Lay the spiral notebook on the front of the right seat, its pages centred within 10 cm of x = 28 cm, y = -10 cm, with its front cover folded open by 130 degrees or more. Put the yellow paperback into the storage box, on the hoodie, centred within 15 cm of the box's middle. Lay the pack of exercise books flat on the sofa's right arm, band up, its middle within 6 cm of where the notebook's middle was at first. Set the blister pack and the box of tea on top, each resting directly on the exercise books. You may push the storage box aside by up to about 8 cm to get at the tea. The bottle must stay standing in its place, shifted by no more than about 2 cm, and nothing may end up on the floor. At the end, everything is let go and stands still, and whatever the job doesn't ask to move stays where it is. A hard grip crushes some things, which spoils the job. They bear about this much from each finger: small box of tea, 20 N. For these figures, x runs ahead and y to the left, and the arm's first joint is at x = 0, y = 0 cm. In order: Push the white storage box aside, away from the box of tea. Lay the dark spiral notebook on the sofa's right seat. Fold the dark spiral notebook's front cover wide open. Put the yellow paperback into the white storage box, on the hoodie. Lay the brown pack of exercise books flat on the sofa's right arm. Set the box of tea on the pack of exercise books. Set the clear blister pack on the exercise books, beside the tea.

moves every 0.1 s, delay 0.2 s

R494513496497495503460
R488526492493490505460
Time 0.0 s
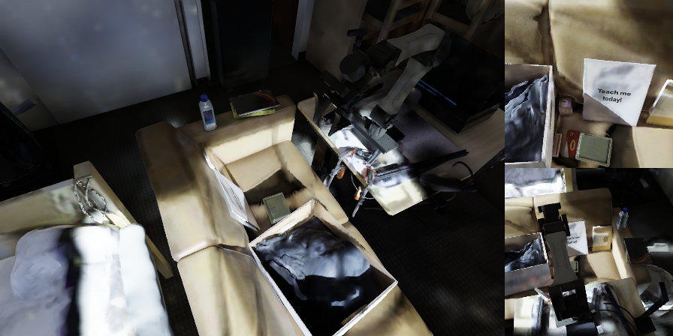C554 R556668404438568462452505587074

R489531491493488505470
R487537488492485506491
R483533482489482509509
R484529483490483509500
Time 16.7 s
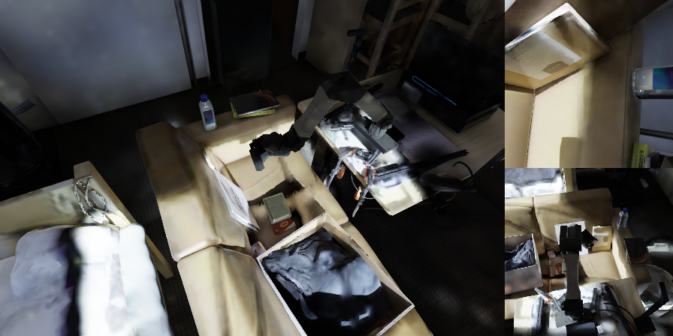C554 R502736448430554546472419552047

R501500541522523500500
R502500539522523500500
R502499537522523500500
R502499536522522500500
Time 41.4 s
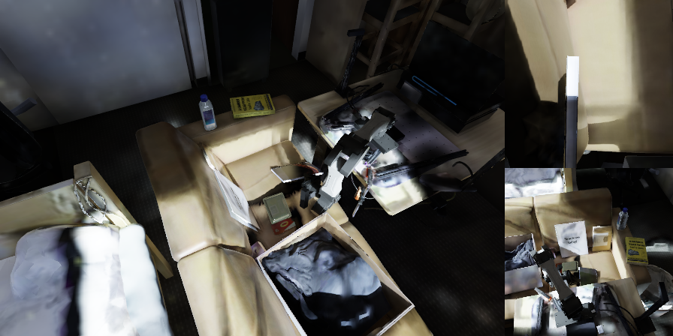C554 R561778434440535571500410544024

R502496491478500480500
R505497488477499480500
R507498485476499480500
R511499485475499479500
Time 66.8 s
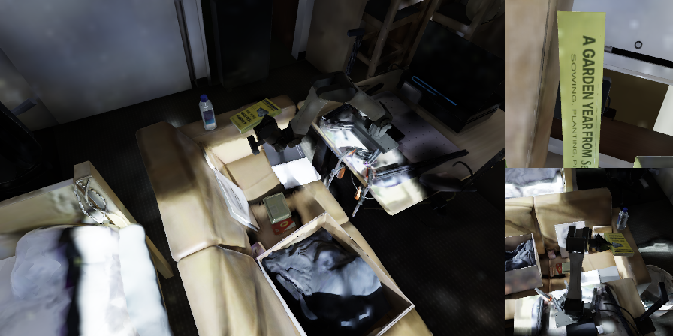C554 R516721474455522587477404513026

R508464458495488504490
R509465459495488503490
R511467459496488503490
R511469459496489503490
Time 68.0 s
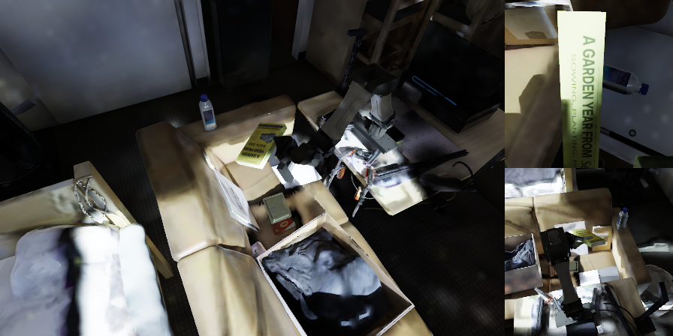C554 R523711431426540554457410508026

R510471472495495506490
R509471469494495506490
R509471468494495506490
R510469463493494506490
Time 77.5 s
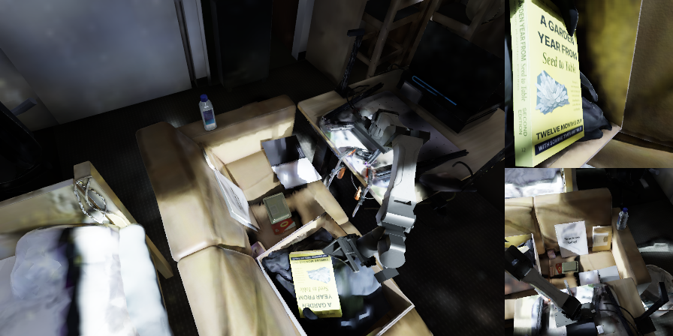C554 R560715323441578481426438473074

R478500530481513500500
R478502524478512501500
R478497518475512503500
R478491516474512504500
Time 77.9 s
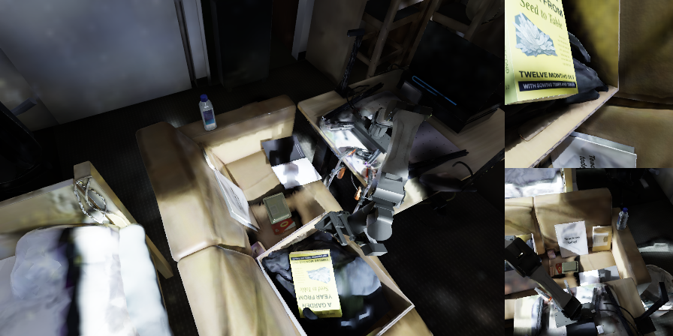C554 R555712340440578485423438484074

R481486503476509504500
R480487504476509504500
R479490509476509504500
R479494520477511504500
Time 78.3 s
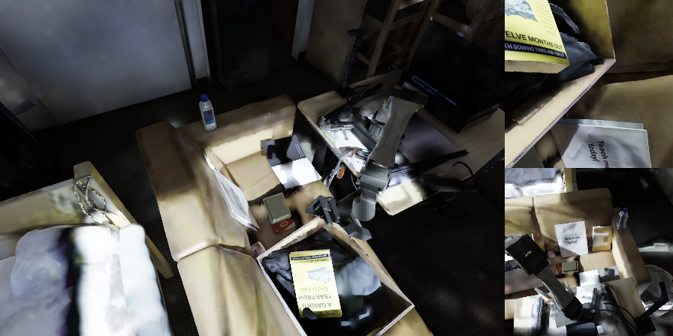C554 R550714351436575483424436500074

R481493513480509503500
R479491511479509504500
R479490511478509505500
R479492519477510505500
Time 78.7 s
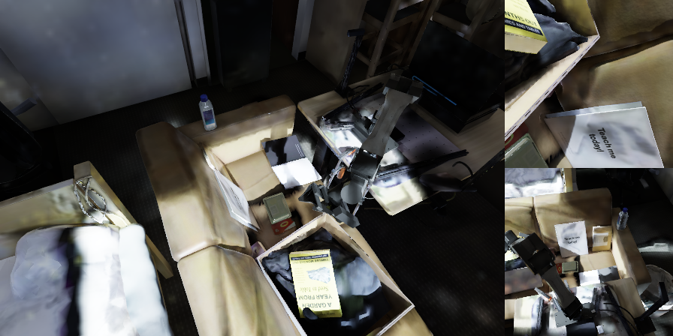C554 R544716363433572481426435517074

R481491512480508504500
R478491513480509505500
R478490513479509505500
R478492520478510505500
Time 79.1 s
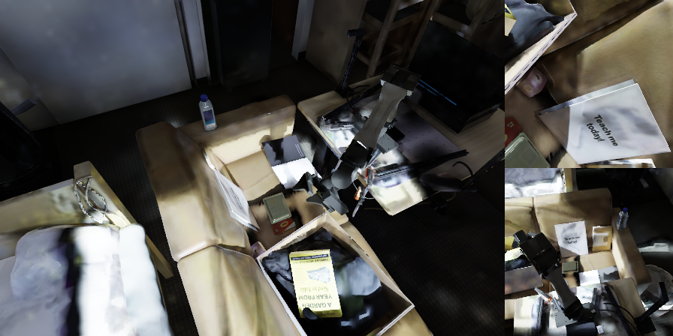C554 R541717372430569481429436530074

R481491513481507505500
R478491514481508505500
R477491514480508506500
R476492520479509506500
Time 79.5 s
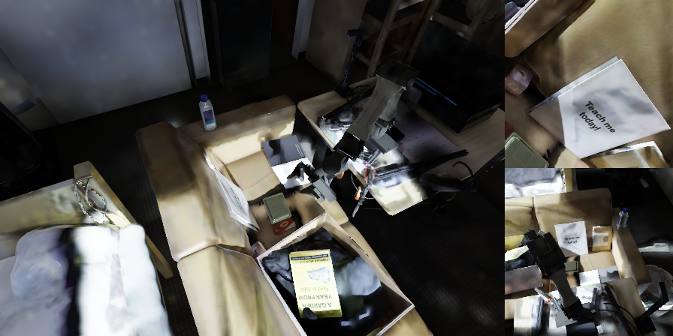C554 R536719382427566481434439543074

R479491515482507505500
R477493514482507506500
R474494513480508506500
R472497518479509506500
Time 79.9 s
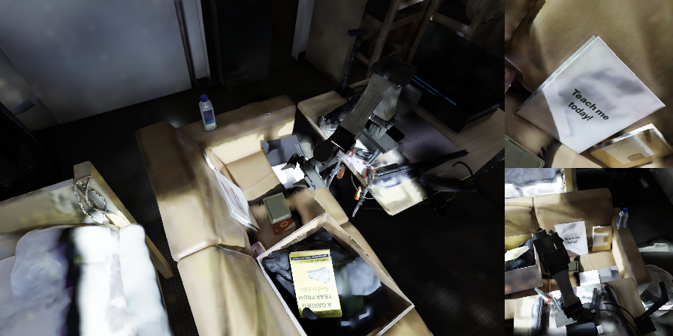C554 R532720393424563482440443556074

R476496512483507506500
R475500511483507506500
R474506511483507505500
R471514517482508505500
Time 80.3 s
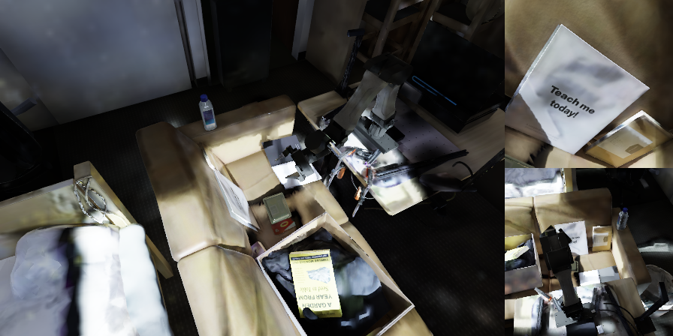C554 R526721402421558483448449568074

R478514514486506503500
R477516513486506503500
R474515510485506504500
R468518513483507505500
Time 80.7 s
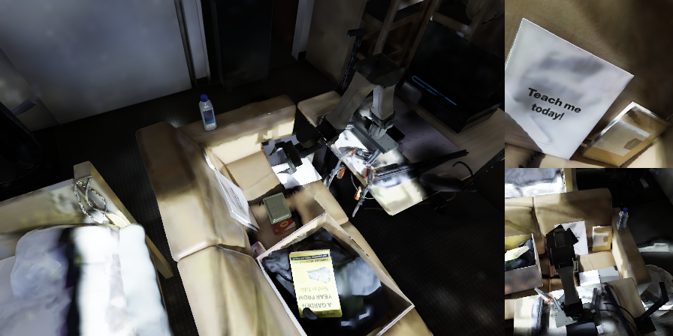C554 R519724409418555485456455578074

R471512510486506505500
R467507509485507506500
R462505507484507508500
R458509509483508508500
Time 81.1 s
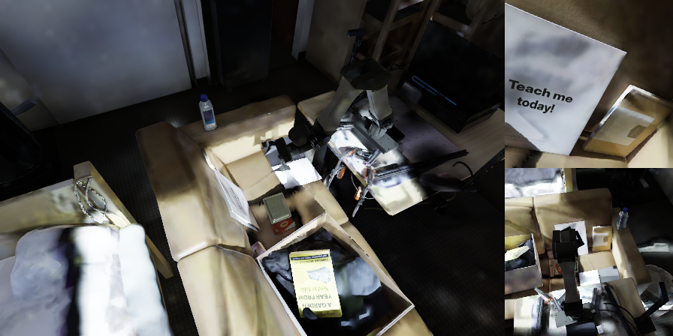C554 R515733417418555487462463585074

R467509509486506507500
R469512512486507506500
R466512511485507507500
R460515514484508507500
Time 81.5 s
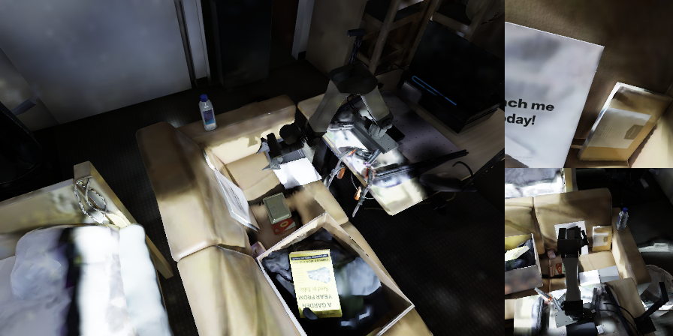C554 R506737422415552490471470591074

R468510510486506506500
R470511513486507506500
R468512513486507506500
R462517516484508507500
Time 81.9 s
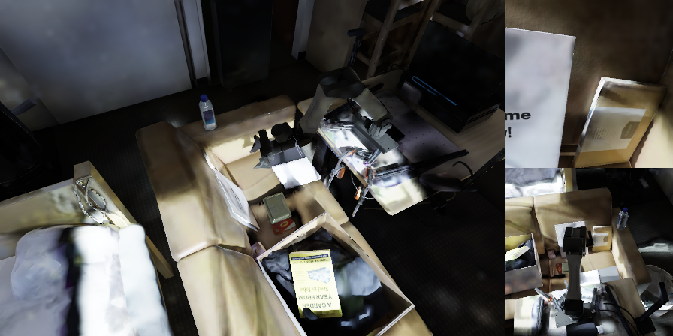C554 R499743429413549493480479596074

R471514512487506506500
R471515513488505505500
R468515510489504505500
R461517510489504505500
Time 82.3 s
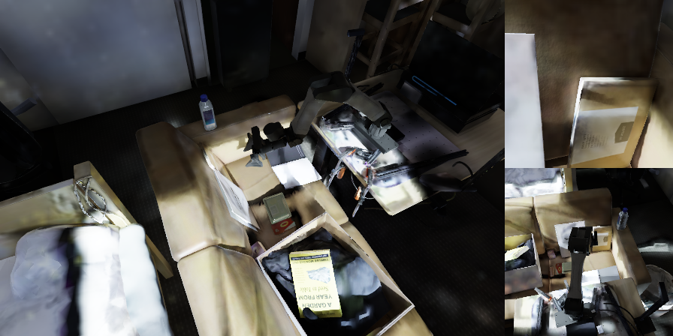C554 R491748435412547496489487599074

R471516507490503504500
R477518506493502501500
R481519503494501500500
R480519501495499500500
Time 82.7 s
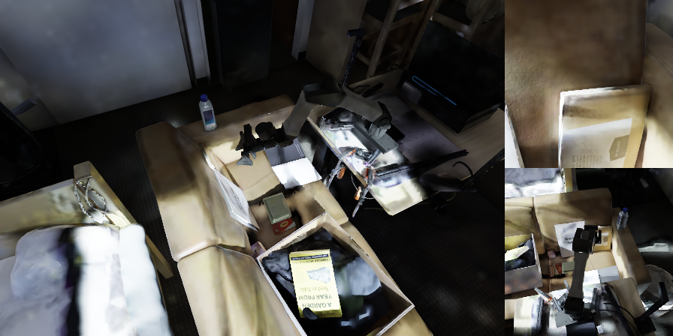C554 R480751439409542497494493600074

R484518500496499500500
R488518502496499499500
R490517501497499499500
R491516500497499499500
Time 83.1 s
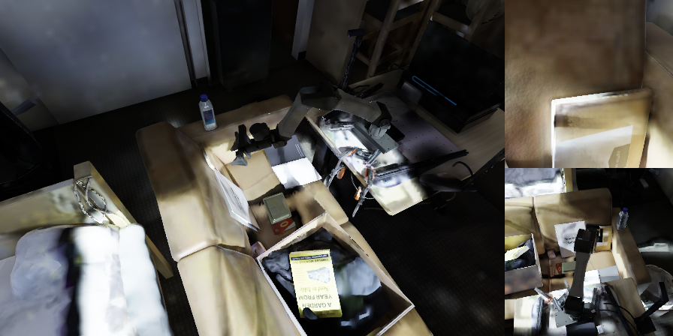C554 R474753440409541497494495600074

R491515500497499500500
R491515500497499500500
R492515501497500500500
R494514501
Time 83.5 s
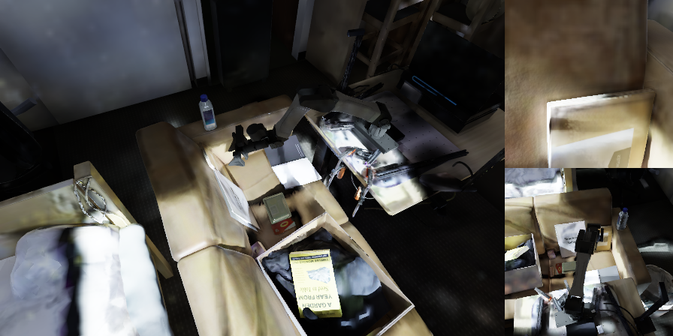C554 R472755441409542497494495600074

R497512501
R498511500
R498510500
R498509499
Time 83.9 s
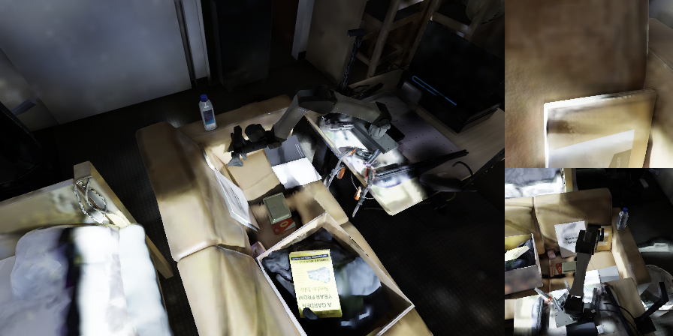C554 R470756441409542497495495600074

R498509500
R499508499
R499505499
R498500499
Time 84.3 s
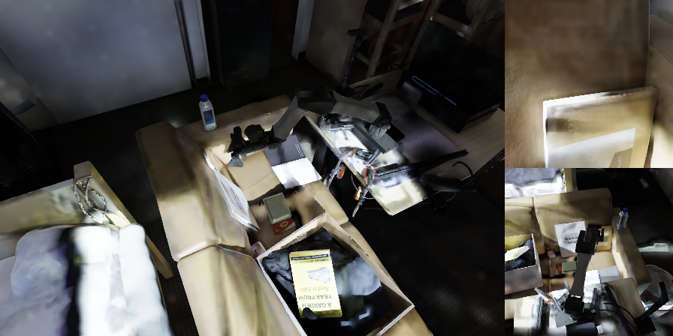C554 R470758441410543497495496600074

R496495498
R496494499
R497495500
R498497500
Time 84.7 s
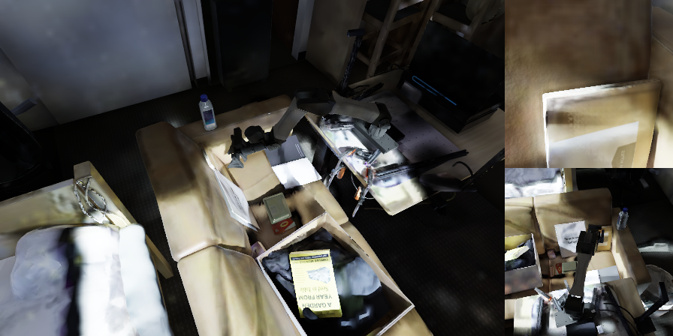C554 R470760441410543496494498600074

R499498500
R499498500
hold
hold
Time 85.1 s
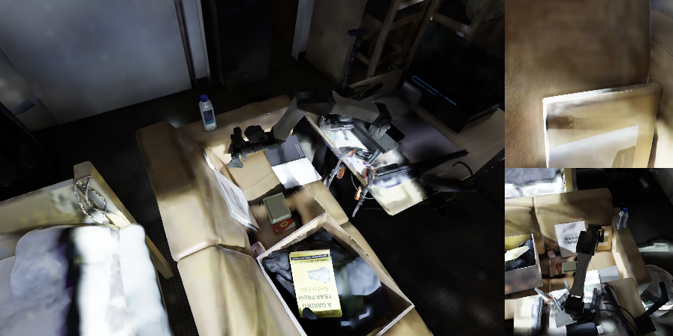C554 R470759441409542496494498600074

hold
R489504496
R479509493
R474514491
R481523492501501495500
R494527492501501492500
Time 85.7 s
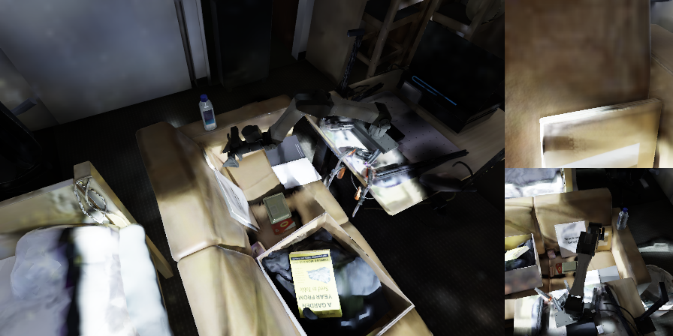C554 R463757441407537496495498600074

R499529493501500491500
R501528495501501491500
R500523502501501493500
R502519506501501493500
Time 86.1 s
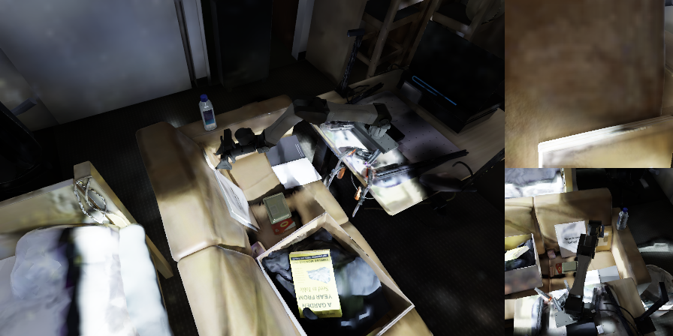C554 R457759439407537495494498600074

R504517509501501493500
R505515506501501494500
R505514509501501495500
R505516511501501495500
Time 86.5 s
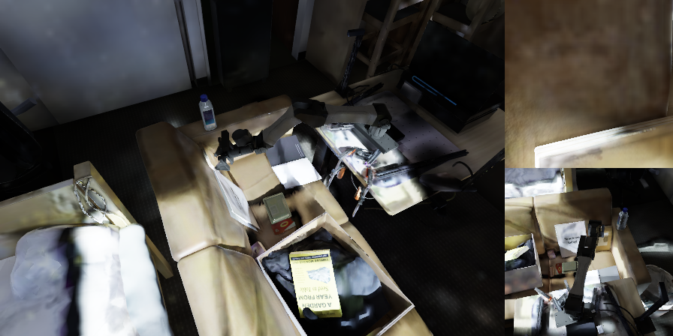C554 R455761439408538495494498600074

R504516512501501495500
R504516514501501495500
R505515513502502495500
R506514513502502495500
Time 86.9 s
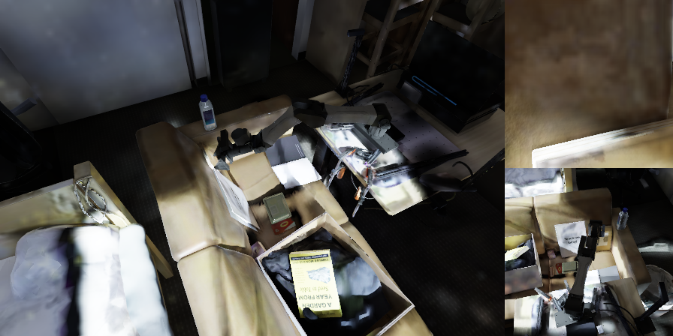C554 R454761439408538493492499600074

R506514514502503495500
R506514514502503495500
R506514514502503495500
R507514514503503495500
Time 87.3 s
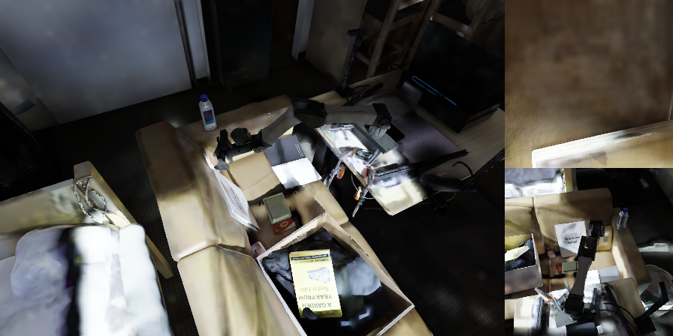C554 R454761439408538492491500600074

R507514513503504496500
R507514513503504496500
R506513513503504496500
R506513512503503496500
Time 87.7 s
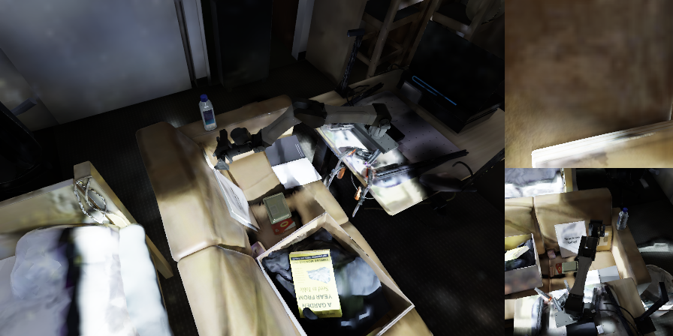C554 R454761439408539491491500600074

R506513512502503496500
R506513512502503496500
R506512511502503496500
R506512511502503496500
R506512511502503497500
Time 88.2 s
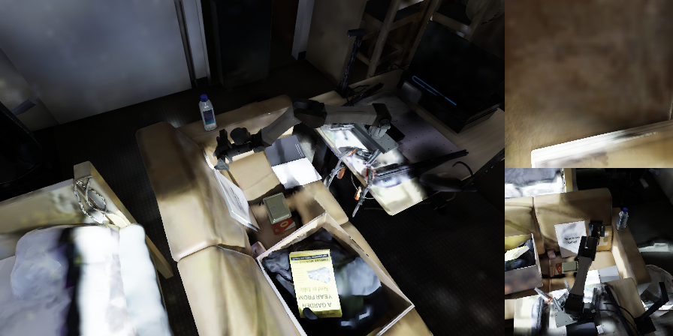C554 R454762439408539492491500600075

R506512511502503497500
R506512511502503497500
R506511510502503497500
R506511510502503497500
R506512510502503497500
R506511510502503497500
R506511510502503497500
R506511510502503497500
R508508513500498497500
R511504517499494497500
R514500519497489496500
R514494521496487496500
R510484523495485498500
R508478524495485499500
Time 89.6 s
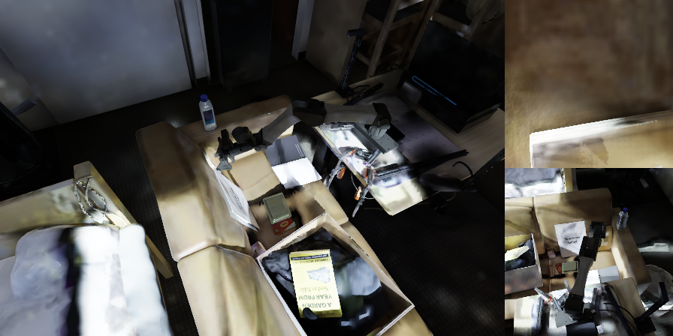C554 R457765440410541484483503599075

R507477527495484500500
R507474529495483500500
R506473530495483501500
R504471530496483502500
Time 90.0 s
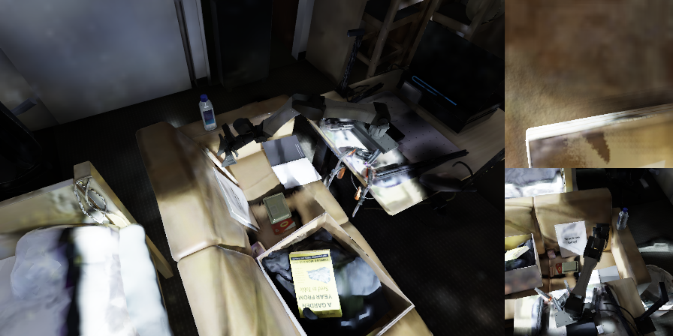C554 R461764444417542464466513593075

R506471518499490503500
R506471504501495506500
R500470495502498508500
R496461481501496510500
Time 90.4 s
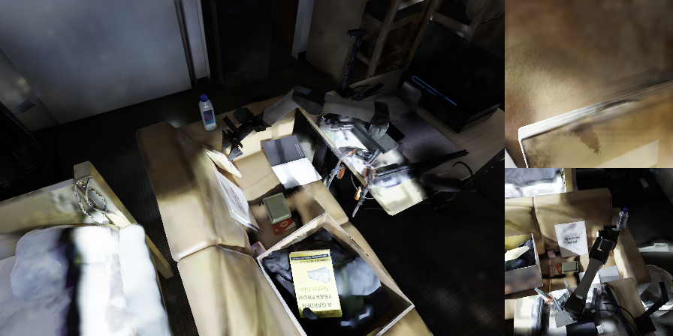C554 R468765452426545451456523587075

R485442465499492515500
R477432459498490518500
R468427459497489520500
R463425462497489521500
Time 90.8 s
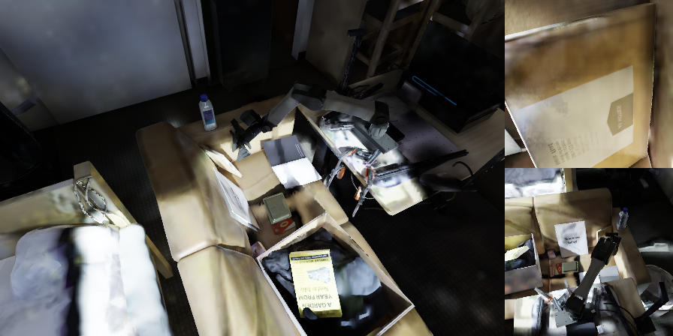C554 R479775458427555459466523591074

R465428464497489520500
R467430464496489519500
R469432464496489518500
R471436466496489517500
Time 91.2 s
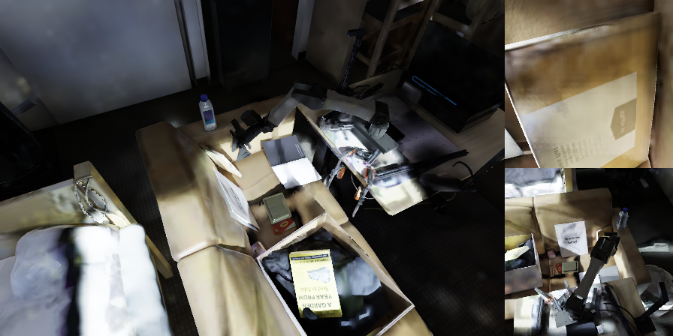C554 R477773458426553459465521591074

R480446471496491514500
R490463483496494510500
R501482492497497505500
R509498495497498501500
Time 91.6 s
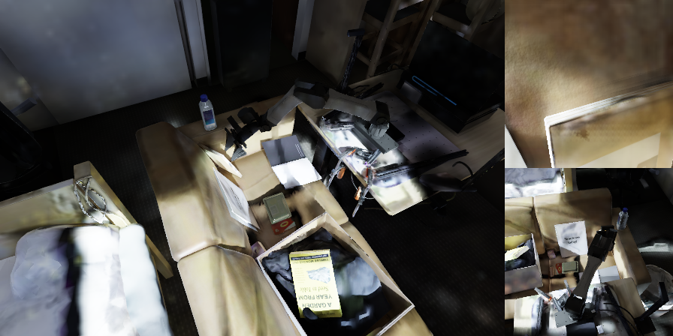C554 R470759449423543453455517588074

R512504494498498499500
R510501495
R506494495
R503488494
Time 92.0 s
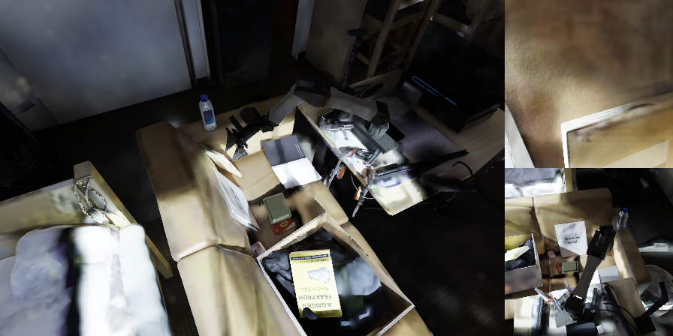C554 R473759447423542452454517587074

R500487495499499503500
R498488496499499503500
R498491498
R499494499
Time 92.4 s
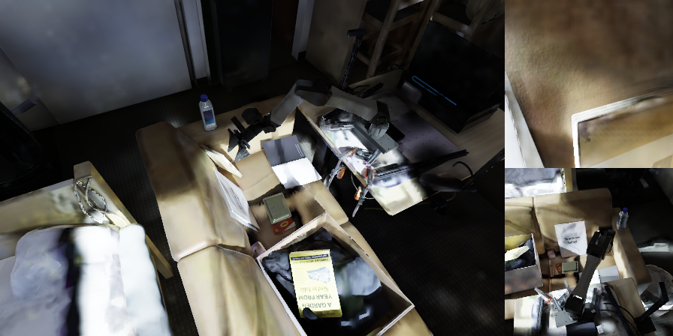C554 R475758445424542451454518587074

R500496500
R500496500
R499496500
R499496500
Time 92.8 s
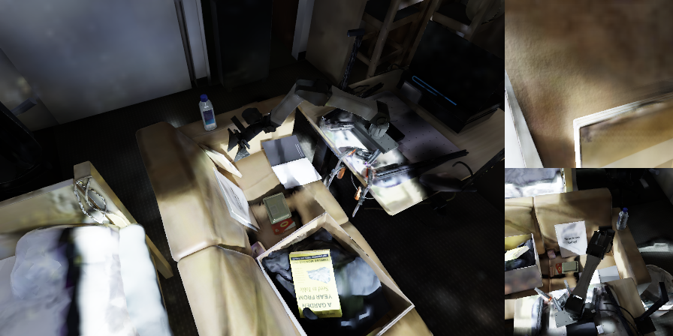C554 R475758445423541451454517587074

R499496500
R500498500
hold
hold
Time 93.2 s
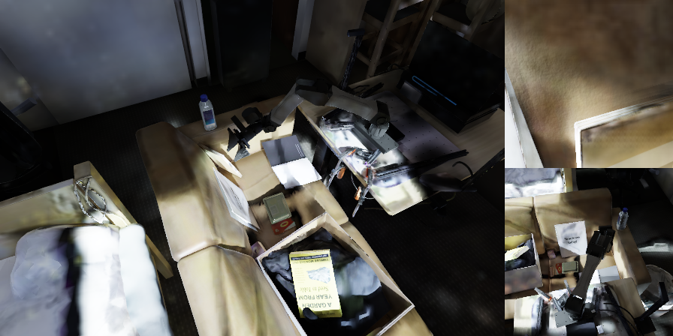C554 R474757445423541451453517587074

hold
hold
R503504499503507500478
R506507497506513501478
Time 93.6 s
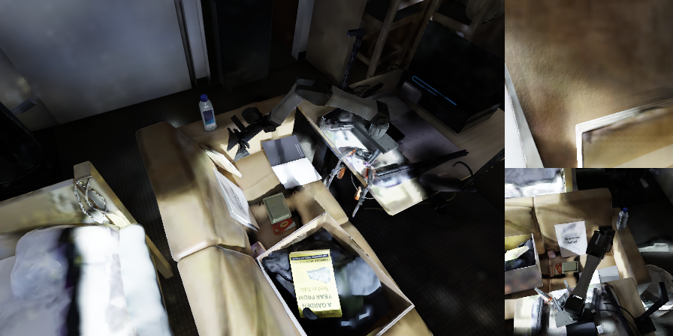C554 R474756445423540450453517586074

R507509497509520503490
R503508496511523505510
R500505499511525507500
R498501505512527508500
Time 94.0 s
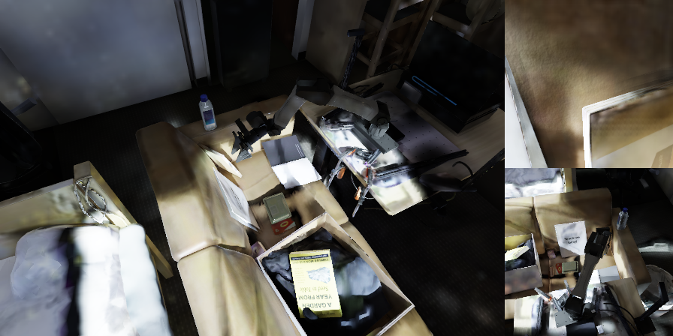C554 R479760443420543459462514591053

R497498509512528508500
R498498511512529508500
R500500510512529508500
R504504510512529507500
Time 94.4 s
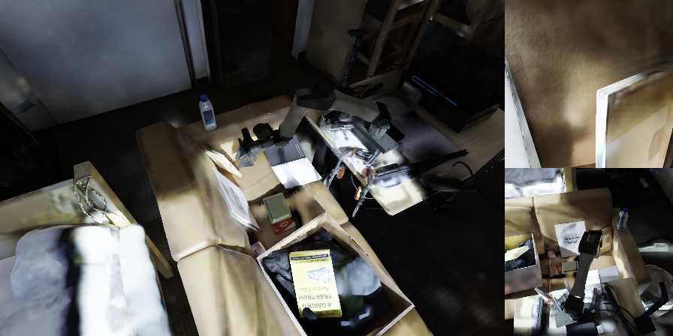C554 R481763439412543481480502598052

R509510510512529506500
R514518511512529504500
R519527512512530502500
R522532512512530500500
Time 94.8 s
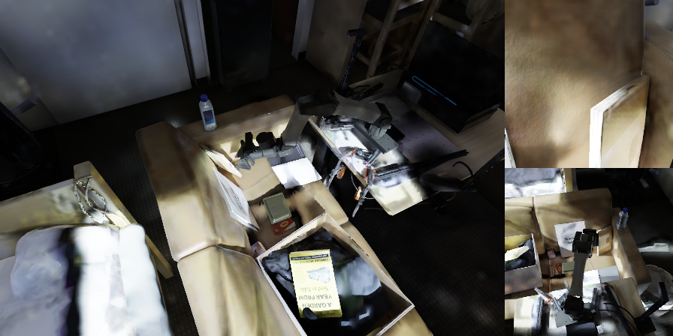C554 R479759438406535506503491600052

R521530512512530500500
R520525511512530501500
R517524513511528502500
R517526514511526500500
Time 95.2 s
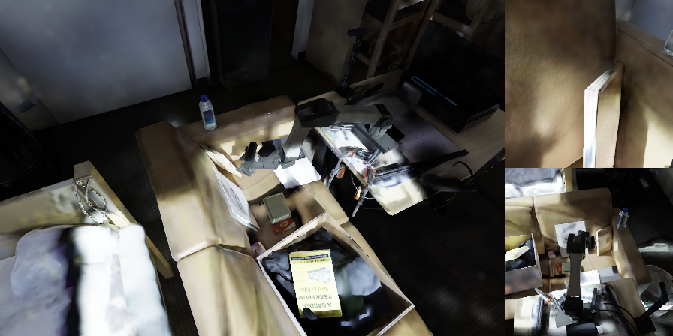C554 R482762437409529531526481595052

R511531519509520497500
R506534523507515495500
R499535524506510494500
R495536524505507493500
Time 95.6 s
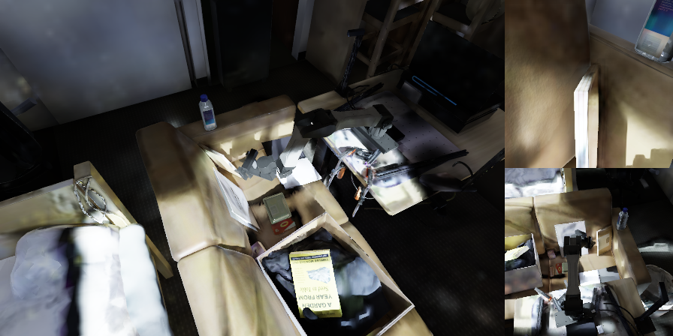C554 R481763437415521549545478587052

R495537526505505492500
R498537525505504491500
R505535518505503490500
R505535514505501490500
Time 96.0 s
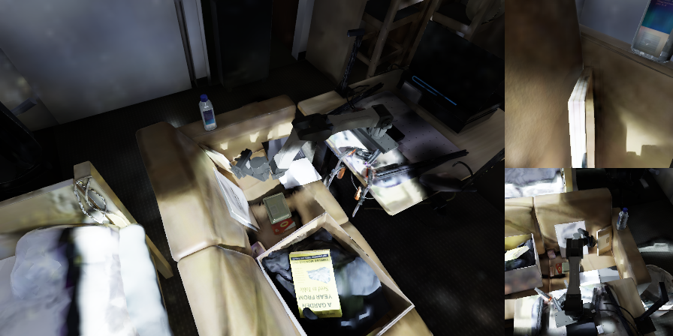C554 R474765441418518554551479584052

R505534512504500490500
R503534512504500491500
R507533512504501491500
R508532513504501491500
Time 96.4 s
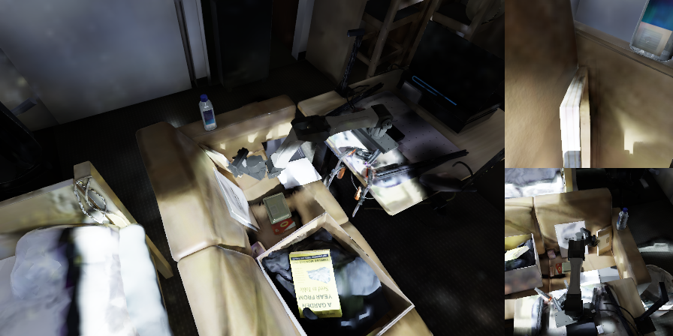C554 R471767444419518555552478583052

R509533512504501491500
R507532511503500491500
R506533511503500491500
R507533512503500491500
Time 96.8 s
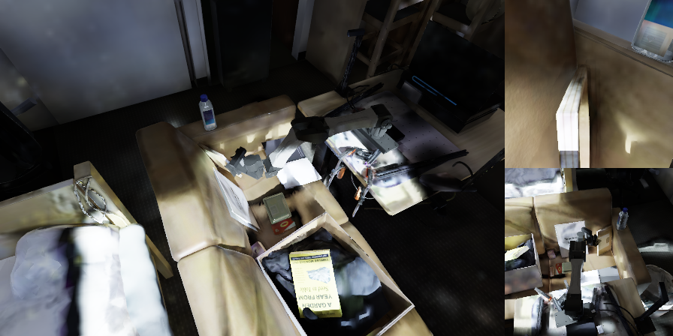C554 R469768446419518556552478582052

R509532510503500492500
R512532508504500491500
R514532506504500491500
R514530505504501492500
